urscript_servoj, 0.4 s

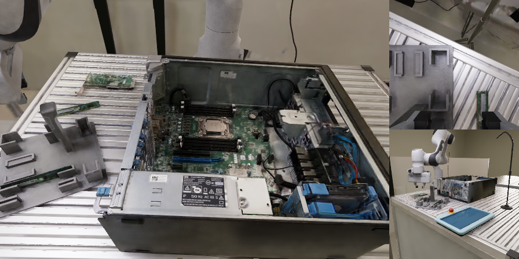R joints 13 35 -46 -117 37 136 32, 501 -311 141, 0 0 -100, -68 -73 0, 48. Camera 750 189 478, -65 -22 -73, -38 93 5
servoj([0.2296, 0.6086, -0.8091, -2.0384, 0.6428, 2.3772, 0.5593])
rq_move(100)

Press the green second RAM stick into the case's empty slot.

servoj([0.2196, 0.7112, -0.7527, -1.8781, 0.6590, 2.3186, 0.6525])
